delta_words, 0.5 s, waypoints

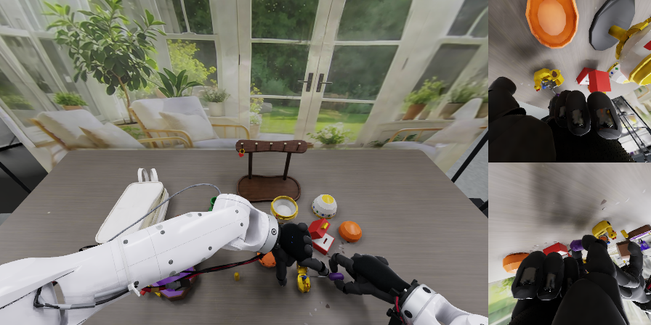R 225 571 192, -74 67 2, -4 0 -100, 14, tips -12 -138 204, -2 -152 194, -10 -118 108, 4 -115 107, 15 -113 96. L 129 555 210, 5 98 -21, 98 0 22, 76, tips -49 113 199, -30 201 196, -8 128 111, 4 125 96, 20 119 86. Camera 616, 0 68 73, 100 0 0

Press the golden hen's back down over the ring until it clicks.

R down 2 close 14t500499500i500500500 L right 2 up 1 near 1 tipaway 1 open 2t500500500i500500500
